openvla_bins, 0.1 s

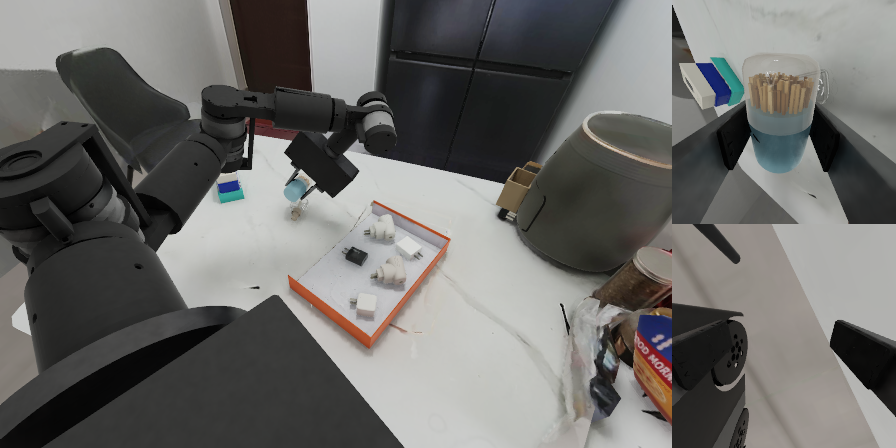R 403 915 556, 16 56 82, 69 53 -49, 86. L -98 -92 821, -56 44 71, 73 67 16, 44. Base. Head 50 46. Camera 607, 0 -70 -72

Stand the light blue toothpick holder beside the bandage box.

128 128 128 128 128 128 255 124 121 125 149 119 132 98 128 128 128 128 128
